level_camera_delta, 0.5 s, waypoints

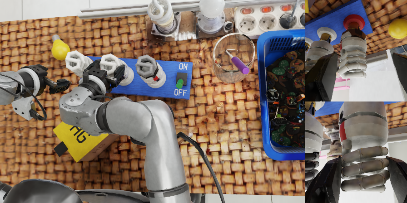R -235 722 207, 22 68 70, -95 -2 32, 52. L -368 697 178, 20 92 34, -86 0 51, 68. Camera 853, -18 97 15, 98 18 0

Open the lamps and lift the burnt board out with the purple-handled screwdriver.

R500500499499500500515 L500500500500500500502
